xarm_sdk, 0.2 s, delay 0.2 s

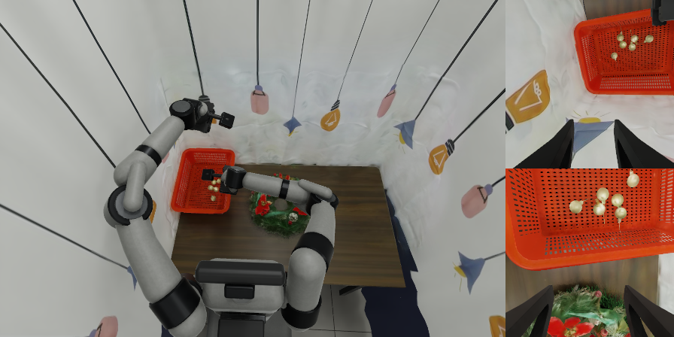R 423 97 212, 22 22 -95, 98 -8 21, 59. L 521 162 460, 26 -1 -97, -95 18 -26, 33. Camera -106 -37 1244, 51 3 -86, 4 -100 -1
right.set_servo_cartesian([423.2, 96.6, 212.1, 167.7, -13.5, 88.5])
right.set_gripper_position(557)
left.set_servo_cartesian([521.1, 162.4, 460.0, -165.0, 2.4, -100.2])
left.set_gripper_position(312)

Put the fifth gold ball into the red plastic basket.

right.set_servo_cartesian([422.0, 95.4, 212.7, 168.2, -13.3, 88.2])
right.set_gripper_position(568)
left.set_servo_cartesian([521.3, 162.6, 459.8, -165.0, 2.5, -100.3])
left.set_gripper_position(319)
